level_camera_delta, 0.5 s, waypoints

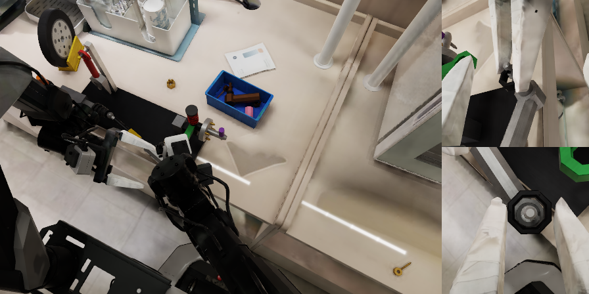R -107 621 224, -36 65 67, 93 18 32, 31. L -159 579 205, 94 25 -23, -33 50 -80, 79. Camera 695, 0 92 39, 100 0 0

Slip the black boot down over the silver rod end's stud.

R499505500500499499469 L500500500500500500501
